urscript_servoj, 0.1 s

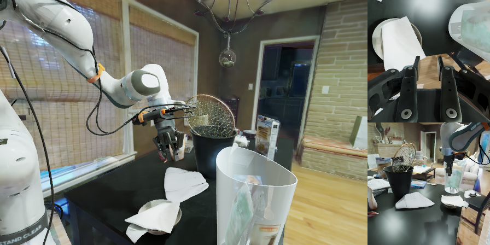R joints -3 -18 -7 -144 -29 127 -4, 420 -147 279, -1 -35 -94, 22 -91 34, 30. Camera 9 -604 547, 70 68 -21, 70 -71 2
servoj([-0.0512, -0.3123, -0.1225, -2.5207, -0.5083, 2.2118, -0.0629])
rq_move(169)

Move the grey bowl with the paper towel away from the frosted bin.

servoj([-0.0458, -0.3343, -0.0666, -2.6188, -0.5527, 2.2703, 0.0939])
rq_move(182)
